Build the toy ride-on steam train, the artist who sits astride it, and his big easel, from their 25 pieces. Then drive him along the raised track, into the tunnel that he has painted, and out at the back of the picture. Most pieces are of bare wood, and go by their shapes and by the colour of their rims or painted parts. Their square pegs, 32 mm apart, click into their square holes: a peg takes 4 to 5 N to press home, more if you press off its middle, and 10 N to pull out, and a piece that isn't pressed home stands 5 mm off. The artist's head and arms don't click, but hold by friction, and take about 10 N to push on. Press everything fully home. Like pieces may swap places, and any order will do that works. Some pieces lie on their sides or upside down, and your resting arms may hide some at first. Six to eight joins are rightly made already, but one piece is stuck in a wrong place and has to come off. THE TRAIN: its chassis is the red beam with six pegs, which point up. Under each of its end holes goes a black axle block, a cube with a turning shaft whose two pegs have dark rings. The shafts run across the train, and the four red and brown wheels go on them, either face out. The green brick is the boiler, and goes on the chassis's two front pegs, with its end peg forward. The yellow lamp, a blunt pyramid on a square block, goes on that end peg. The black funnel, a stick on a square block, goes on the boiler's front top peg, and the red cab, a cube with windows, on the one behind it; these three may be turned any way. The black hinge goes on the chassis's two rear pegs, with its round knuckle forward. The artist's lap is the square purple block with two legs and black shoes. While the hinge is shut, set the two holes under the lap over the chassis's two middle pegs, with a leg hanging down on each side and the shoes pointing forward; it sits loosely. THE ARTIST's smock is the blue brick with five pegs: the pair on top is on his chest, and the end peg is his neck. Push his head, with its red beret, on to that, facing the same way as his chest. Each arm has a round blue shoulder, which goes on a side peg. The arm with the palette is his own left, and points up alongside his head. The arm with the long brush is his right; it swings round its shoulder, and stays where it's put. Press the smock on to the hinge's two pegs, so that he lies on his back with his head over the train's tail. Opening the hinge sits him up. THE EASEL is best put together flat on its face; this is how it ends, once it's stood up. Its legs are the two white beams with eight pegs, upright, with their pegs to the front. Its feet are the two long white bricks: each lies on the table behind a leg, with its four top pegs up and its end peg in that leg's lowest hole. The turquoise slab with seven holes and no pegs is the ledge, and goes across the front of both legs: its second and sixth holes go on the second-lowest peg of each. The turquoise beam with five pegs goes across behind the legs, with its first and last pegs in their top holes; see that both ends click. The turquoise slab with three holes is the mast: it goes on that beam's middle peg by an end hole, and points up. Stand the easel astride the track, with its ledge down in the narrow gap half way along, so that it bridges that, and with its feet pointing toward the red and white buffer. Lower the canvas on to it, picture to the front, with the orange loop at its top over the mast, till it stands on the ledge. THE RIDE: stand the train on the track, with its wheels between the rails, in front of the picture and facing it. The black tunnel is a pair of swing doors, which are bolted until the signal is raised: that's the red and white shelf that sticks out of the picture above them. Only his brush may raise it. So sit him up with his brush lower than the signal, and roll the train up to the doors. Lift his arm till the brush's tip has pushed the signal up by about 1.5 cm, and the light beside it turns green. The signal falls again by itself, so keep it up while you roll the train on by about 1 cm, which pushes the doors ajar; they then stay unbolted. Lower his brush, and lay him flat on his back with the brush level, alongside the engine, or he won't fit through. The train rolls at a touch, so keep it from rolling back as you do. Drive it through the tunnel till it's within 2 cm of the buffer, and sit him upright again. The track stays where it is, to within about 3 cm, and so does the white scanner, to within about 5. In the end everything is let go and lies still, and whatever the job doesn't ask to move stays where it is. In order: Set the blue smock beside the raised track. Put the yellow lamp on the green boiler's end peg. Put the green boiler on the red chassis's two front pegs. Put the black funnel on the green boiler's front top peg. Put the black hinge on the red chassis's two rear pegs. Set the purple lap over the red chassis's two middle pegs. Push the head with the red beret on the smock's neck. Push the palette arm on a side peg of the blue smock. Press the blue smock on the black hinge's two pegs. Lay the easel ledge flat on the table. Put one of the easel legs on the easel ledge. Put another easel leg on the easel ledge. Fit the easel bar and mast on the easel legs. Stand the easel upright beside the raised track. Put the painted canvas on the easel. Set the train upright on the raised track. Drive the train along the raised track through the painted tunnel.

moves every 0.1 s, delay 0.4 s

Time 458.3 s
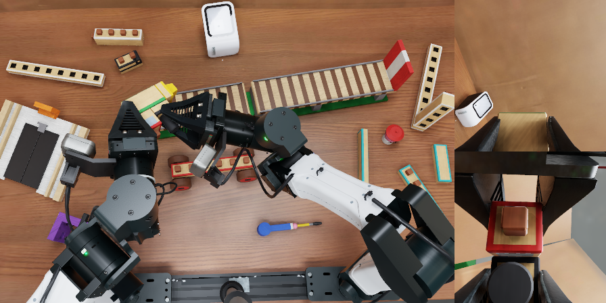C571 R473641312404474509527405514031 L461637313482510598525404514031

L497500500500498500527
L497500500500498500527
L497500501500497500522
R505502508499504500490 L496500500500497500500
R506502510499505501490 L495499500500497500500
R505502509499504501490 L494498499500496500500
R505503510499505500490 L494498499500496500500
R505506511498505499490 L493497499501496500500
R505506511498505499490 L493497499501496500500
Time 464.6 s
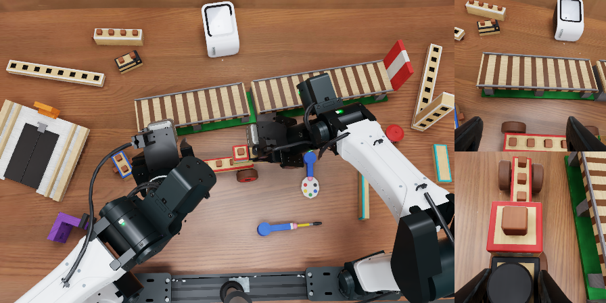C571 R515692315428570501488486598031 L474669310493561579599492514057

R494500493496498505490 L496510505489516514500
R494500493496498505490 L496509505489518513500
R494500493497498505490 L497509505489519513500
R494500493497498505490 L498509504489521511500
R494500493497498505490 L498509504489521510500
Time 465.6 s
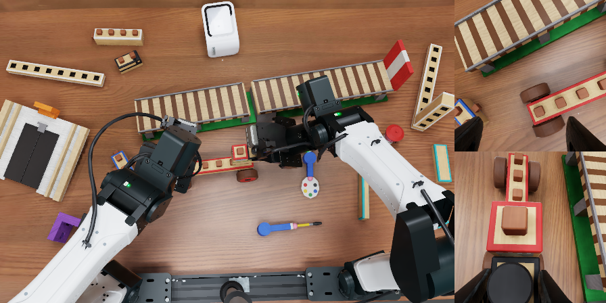C571 R515695314428569500488487598031 L472687310501585552594517470057

R498500498 L500507501492526500500
L500506501493527498500
L501504502494528496500
L502502502496528493500
L503501502498528491500
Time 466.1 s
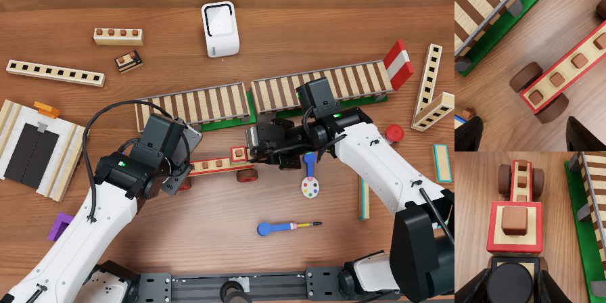C571 R514694313426567498487489599031 L471695308511593534580512441057

L503499502500527489500
L503498503501527487500
L503496504504526485500
L503493505506526484500
L503490506509524482500
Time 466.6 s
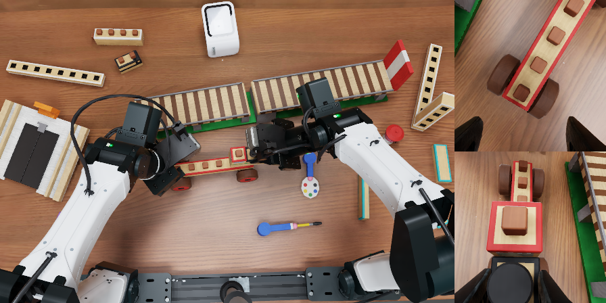C571 R514694313426567498487489599031 L470700307529594518559497419057

L502489508511523481500
L501487510514520480500
L501485511516519480500
L505490510514514485500
L509494510511510490500
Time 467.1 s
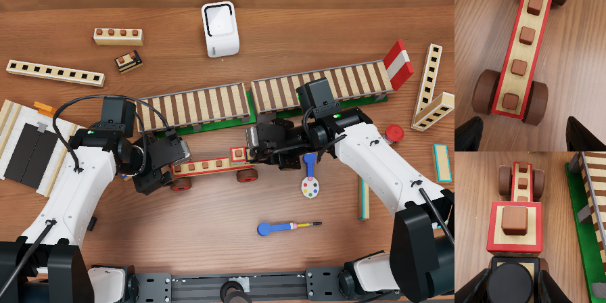C571 R514694313425567498488489599031 L470702306552585508533489406057

L510498508507506494500
L508502505504503497500
L507504503502501498500
L508506499
L508508497
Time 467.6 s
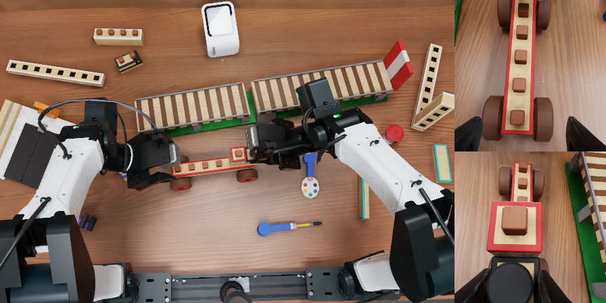C571 R514694313425567498488489599031 L471701309567573510517497401057

L507509497498500499500
L505507497497500499500
L503505497497500499500
L502503497
L501502498
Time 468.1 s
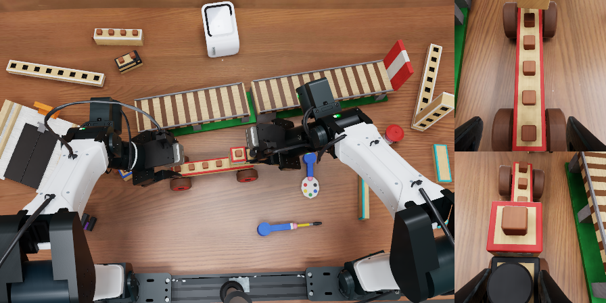C571 R514694313425567498488489599031 L474702311569572512515502401057

L501502498
L501502498
L501502498
L501503498
L500502498
L500502498
L500501498
L500501498
L500501498
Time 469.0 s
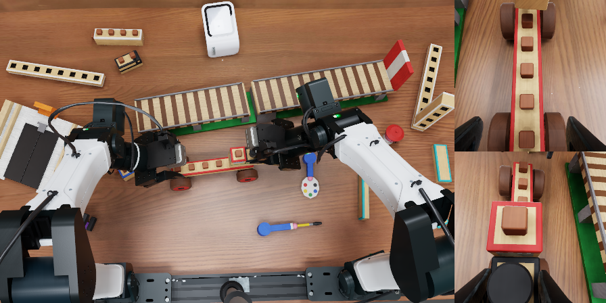C571 R514694313425567498488489599031 L474703310570571511515501401057

L500501498
L500501498
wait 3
L508507501
L516514502
L513512501
L511513500497498500500
L511512503
L512513502
L507510500498498501500
L504509501498498502500
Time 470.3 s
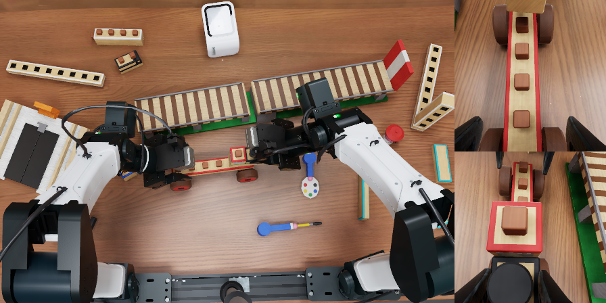C571 R514694313425567498488489599031 L479707310570570510514501401057

L504509503
L504509503
L503510503
L503510503
L503510503
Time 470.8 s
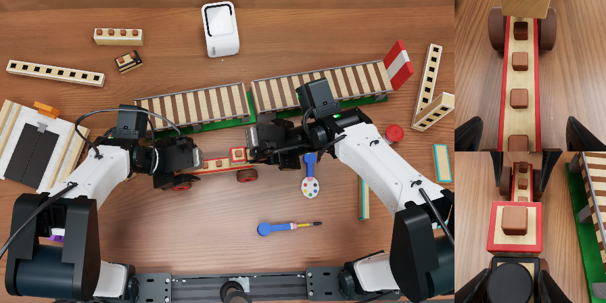C571 R514694313425567498488489599031 L484710311571570510514500401057

L501509502500499503500
L499507503500499503500
L498505503501499503500
L497504503501499503500
L497503503501499503500
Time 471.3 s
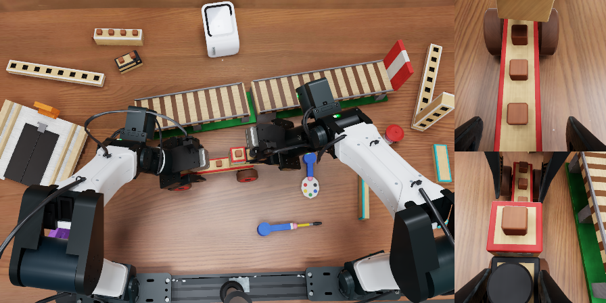C571 R514694313425567498488489599031 L486713311571570509514499401057

L497503503501499502500
L497503503501499502500
L497503503501499502500
L497503503502499502500
L497502504502499503500
L497502502
L497502503
L498501503
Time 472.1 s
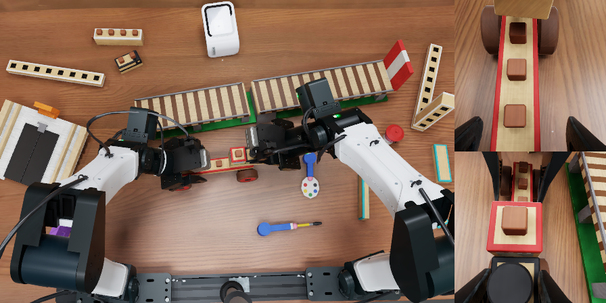C571 R514694313425567498488489599031 L487713311571570510514499401057

L498501502
L498501502
L498501502
L498501502
L498501502
L499500502
L499500502
hold
